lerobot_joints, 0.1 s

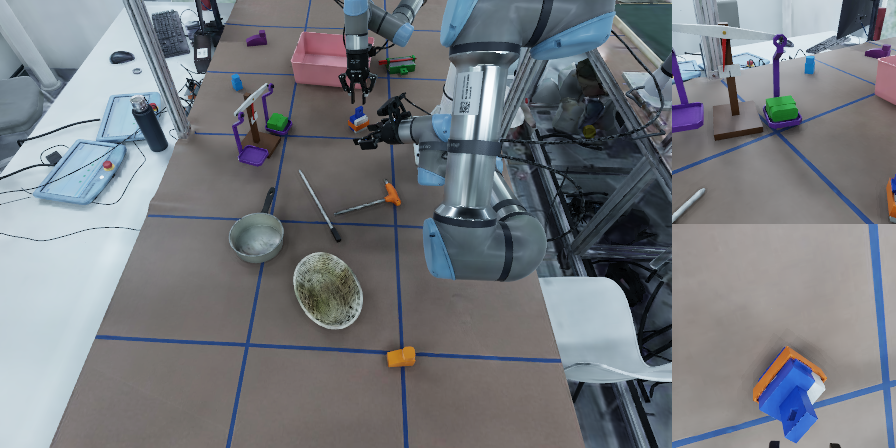R joints 27 -62 106 -74 117 184, 334 -64 128, -7 33 -94, -95 25 16, 37. L joints -1 -98 -108 -153 -45 -37, 322 141 147, 71 -47 -52, -56 -83 0, 78. Camera 366 1136 1015, 2 -59 -81, -100 -4 0
{"right_j1.pos": 26.8, "right_j2.pos": -61.8, "right_j3.pos": 105.7, "right_j4.pos": -74.3, "right_j5.pos": 117.3, "right_j6.pos": 183.6, "right_grip.pos": 42, "left_j1.pos": -0.9, "left_j2.pos": -97.6, "left_j3.pos": -108.1, "left_j4.pos": -152.8, "left_j5.pos": -44.6, "left_j6.pos": -37.0, "left_grip.pos": 89}

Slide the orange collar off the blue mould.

{"right_j1.pos": 23.1, "right_j2.pos": -53.3, "right_j3.pos": 108.4, "right_j4.pos": -100.5, "right_j5.pos": 106.3, "right_j6.pos": 209.3, "right_grip.pos": 39, "left_j1.pos": -0.9, "left_j2.pos": -97.6, "left_j3.pos": -108.1, "left_j4.pos": -152.8, "left_j5.pos": -44.6, "left_j6.pos": -37.0, "left_grip.pos": 89}
